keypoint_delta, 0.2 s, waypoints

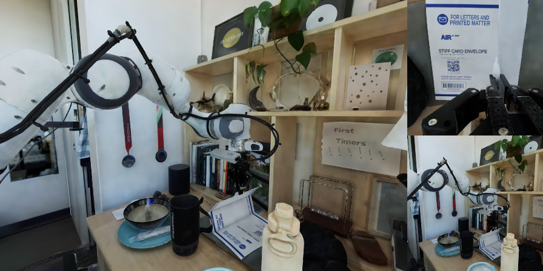R 143 314 704, 3 100 -1, -55 2 84, 9. Camera 484, 0 12 99, 100 1 0

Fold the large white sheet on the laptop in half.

R491495490489500509499499494
